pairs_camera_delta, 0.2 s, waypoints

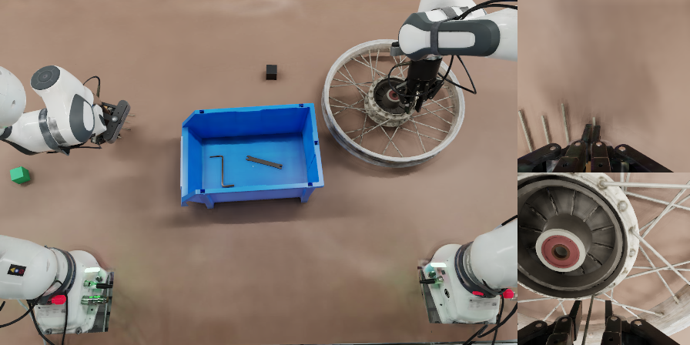R 450 -187 1076, 9 69 72, 98 -18 5, 26. L -455 -119 1162, 3 28 96, -33 91 -25, 2. Camera 1065, -1 -33 -94

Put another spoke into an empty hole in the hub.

R: position x=-1 y=-3 z=+4 rotation rx=+0.3 ry=-0.1 rz=+0.0 | L: position x=+1 y=-3 z=+1 rotation rx=-0.1 ry=+0.0 rz=+0.0 grip=-2
